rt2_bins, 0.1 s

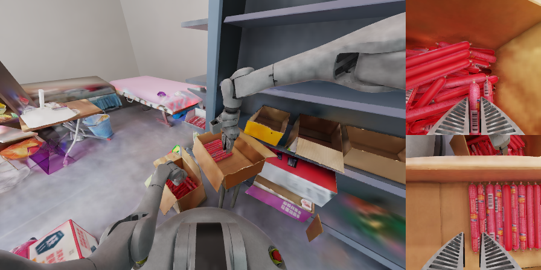R 545 -107 525, 6 -4 -100, 93 36 4, 25. L 598 168 176, 44 -5 -90, 63 -70 34, 15. Base. Camera 38 24 987, 81 0 -58, 0 -100 0

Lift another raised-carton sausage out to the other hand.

0 129 126 125 126 128 130 203 128 127 125 128 129 128 255 128 128 128
